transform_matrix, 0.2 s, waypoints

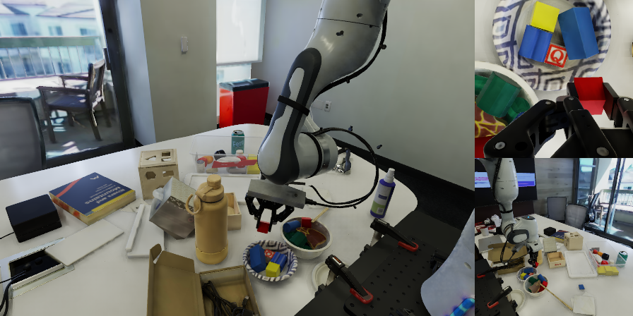R 444 48 106, 6 9 -99, 79 61 11, 30. Camera 31 519 634, 67 -59 -46, -65 -76 3
matrix: -0.614 0.787 0.064 0.444 0.788 0.608 0.095 0.048 0.035 0.109 -0.993 0.106; gripper: 0.030

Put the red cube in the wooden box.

matrix: -0.860 0.505 0.067 0.466 0.510 0.850 0.131 0.037 0.009 0.147 -0.989 0.134; gripper: 0.000
